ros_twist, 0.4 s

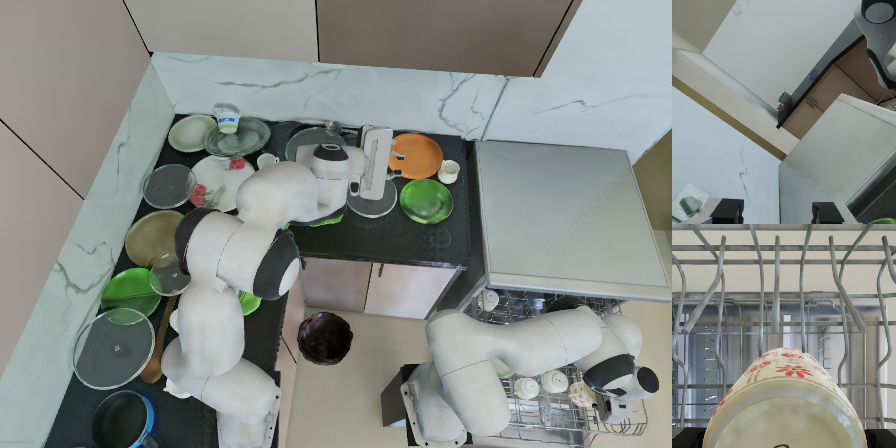R 1 -865 -257, 0 1 -100, -99 14 0, 76. L 542 -176 340, 5 -98 -19, -58 12 -81, 33. Camera -132 10 1250, 48 -1 -88, -3 -100 -1

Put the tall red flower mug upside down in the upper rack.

right_twist: {linear: {x: 0.000, y: 0.002, z: 0.114}, angular: {x: -0.02, y: 0.00, z: 0.03}}
right_gripper: {position: 0.078}
left_twist: {linear: {x: 0.000, y: 0.000, z: 0.000}, angular: {x: 0.00, y: 0.00, z: 0.00}}
left_gripper: {position: 0.034}
